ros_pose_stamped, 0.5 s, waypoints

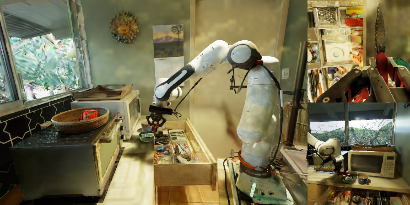R 549 -94 341, 18 11 -98, 91 35 21, 23. Camera 196 762 740, 37 -90 -22, -93 -37 -4
pose: {position: {x: 0.5493, y: -0.0936, z: 0.3410}, orientation: {x: 0.563, y: 0.820, z: 0.096, w: 0.045}}
gripper: {position: 0.0234}

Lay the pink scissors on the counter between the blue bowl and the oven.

pose: {position: {x: 0.5902, y: 0.0308, z: 0.3254}, orientation: {x: 0.566, y: 0.817, z: 0.097, w: 0.055}}
gripper: {position: 0.0001}
